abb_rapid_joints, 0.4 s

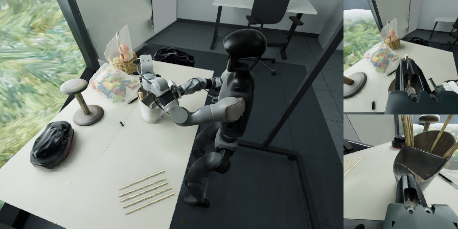R joints -25 -27 28 -19 35 31 -4, 346 1 118, 76 60 -23, 62 -78 0, 0. L joints -79 34 -24 21 -43 46 -37, 418 -19 286, 49 -84 -25, -87 -49 -5, 3. Camera 77 655 757, 21 -66 -72, -95 -30 0
T_ROB_R: MoveAbsJ [-24.8,-27.3,28.3,-19.0,35.5,31.2,-3.6], vmax, fine, tool0;
T_ROB_R: g_MoveTo 0.0;
T_ROB_L: MoveAbsJ [-78.7,34.0,-23.9,20.9,-43.0,46.3,-37.0], vmax, fine, tool0;
T_ROB_L: g_MoveTo 2.8;

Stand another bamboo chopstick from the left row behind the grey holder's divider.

T_ROB_R: MoveAbsJ [-24.6,-27.3,28.4,-18.4,35.8,32.1,-3.9], vmax, fine, tool0;
T_ROB_L: MoveAbsJ [-72.1,30.3,-28.7,20.3,-37.9,39.8,-34.6], vmax, fine, tool0;
T_ROB_L: g_MoveTo 0.0;
